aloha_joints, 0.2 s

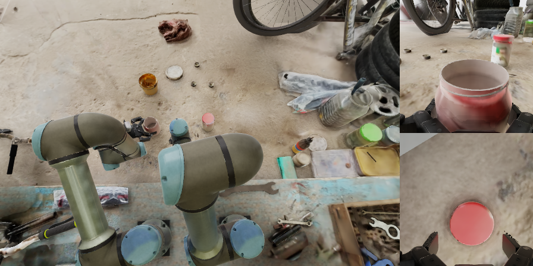R joints 102 -62 130 -158 -91 44, 407 45 66, 0 0 -100, 52 85 0, 87. L joints 106 -25 110 -200 -158 244, 560 211 62, 39 -85 -34, -91 -42 0, 85. Camera 73 -5 1132, 38 -4 -93, -5 -100 2
[1.845, -0.439, 1.918, -3.492, -2.757, 4.261, 0.97, 1.778, -1.081, 2.267, -2.756, -1.582, 0.764, 0.99]

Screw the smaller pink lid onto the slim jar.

[1.842, -0.423, 1.909, -3.490, -2.751, 4.268, 0.79, 1.803, -1.071, 2.261, -2.771, -1.582, 0.762, 1.00]
